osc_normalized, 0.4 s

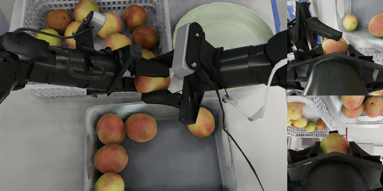R 334 -2 155, 15 84 -52, -99 14 -6, 50. L 338 3 155, 15 -86 -49, 6 51 -86, 49. Camera 3 1 726, 47 2 -88, 1 -100 -2

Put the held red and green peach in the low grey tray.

[0.001, -0.006, 0.002, -0.002, -0.005, 0.001, -0.06, 0.002, 0.002, 0.000, -0.001, 0.001, 0.003, -0.76]
